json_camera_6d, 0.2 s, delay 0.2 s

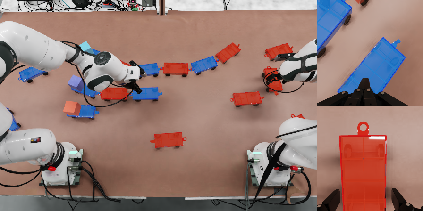R 676 -130 1106, 1 34 94, 100 -6 1, 89. L -107 -83 1068, 34 30 89, 63 63 -46, 0. Camera 1041, -1 -34 -94
{"right": {"position": [0.676, -0.130, 1.106], "rotation": [-0.063, -0.938, 0.340, 0.998, -0.064, 0.009], "gripper": 0.089}, "left": {"position": [-0.107, -0.083, 1.068], "rotation": [0.699, -0.715, -0.026, 0.628, 0.631, -0.456], "gripper": 0.000}}

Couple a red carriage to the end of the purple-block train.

{"right": {"position": [0.674, -0.127, 1.118], "rotation": [-0.061, -0.939, 0.340, 0.998, -0.062, 0.006], "gripper": 0.089}, "left": {"position": [-0.097, -0.077, 1.083], "rotation": [0.698, -0.716, -0.031, 0.619, 0.624, -0.478], "gripper": 0.000}}
